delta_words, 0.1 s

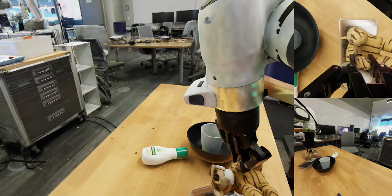R 195 307 296, 25 97 5, 21 0 -98, 22. Camera 433, -2 42 91, 100 5 0

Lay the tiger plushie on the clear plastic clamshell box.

R left 3 up 1 away 1 tipaway 0 close 22
